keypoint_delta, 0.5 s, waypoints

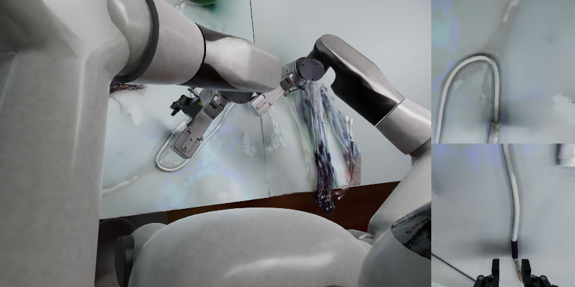R 510 657 300, -4 100 -1, -73 -2 69, 26. L 278 637 188, -3 100 -8, -85 1 52, 44. Camera 701, 50 85 17, 86 -51 0

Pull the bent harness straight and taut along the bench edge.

R500501501503501496497501502 L527520492504500508487501498
